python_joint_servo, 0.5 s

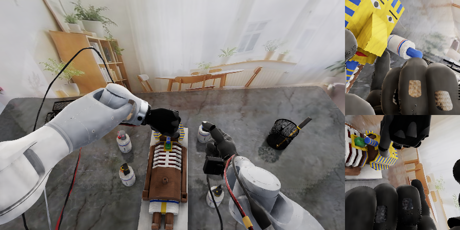R joints -94 -57 61 -122 56 23 -51, 461 -107 226, 79 55 26, -43 19 88, 51, tips -30 -118 220, -13 -177 207, -6 -114 116, 1 -118 100, 4 -112 83. L joints 29 -73 -17 -46 128 -26 58, 555 -6 116, 35 -1 -94, -5 -100 0, 36, tips -19 145 197, -10 182 190, -14 134 98, -5 130 90, 3 129 80. Camera 98 -12 714, 66 -1 -75, -1 -100 0
right.servo_j([-1.633, -0.999, 1.059, -2.134, 0.977, 0.398, -0.887])
right.gripper.move(0.051)
right.move_thumb(-0.030, -0.118, 0.220)
right.move_index(-0.013, -0.177, 0.207)
right.move_middle(-0.006, -0.114, 0.116)
right.move_ring(0.001, -0.118, 0.100)
right.move_little(0.004, -0.112, 0.083)
left.servo_j([0.511, -1.280, -0.301, -0.799, 2.239, -0.446, 1.019])
left.gripper.move(0.036)
left.move_thumb(-0.019, 0.145, 0.197)
left.move_index(-0.010, 0.182, 0.190)
left.move_middle(-0.014, 0.134, 0.098)
left.move_ring(-0.005, 0.130, 0.090)
left.move_little(0.003, 0.129, 0.080)

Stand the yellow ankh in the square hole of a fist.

right.servo_j([-1.759, -0.850, 1.261, -2.293, 1.112, 0.434, -0.875])
right.gripper.move(0.044)
right.move_thumb(-0.025, -0.122, 0.219)
right.move_index(-0.009, -0.171, 0.205)
left.servo_j([0.519, -1.189, -0.346, -0.966, 2.195, -0.520, 0.954])
left.gripper.move(0.038)
left.move_middle(-0.013, 0.134, 0.098)
